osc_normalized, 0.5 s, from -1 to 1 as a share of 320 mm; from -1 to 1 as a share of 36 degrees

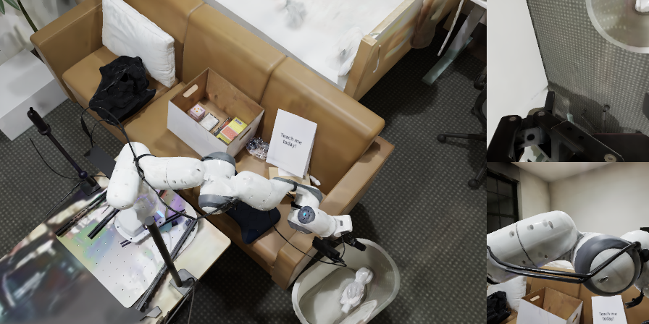R 443 -767 347, 36 -60 -71, 17 79 -59, 88. Camera -217 -725 1993, 35 30 -89, 65 -76 0

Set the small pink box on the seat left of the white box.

[0.062, 0.397, 0.194, 0.113, 0.098, 0.325, -1.00]
